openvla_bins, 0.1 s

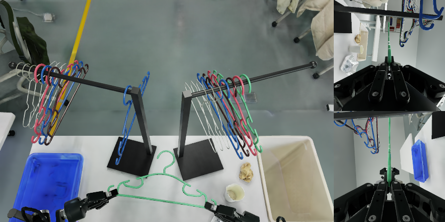R 142 327 823, -91 -34 24, 1 55 83, 6. L -185 291 850, 92 -34 20, -2 -55 -83, 6. Camera 1223, -1 -48 -88

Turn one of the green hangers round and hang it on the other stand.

128 128 128 128 128 128 0 128 128 128 128 128 128 118
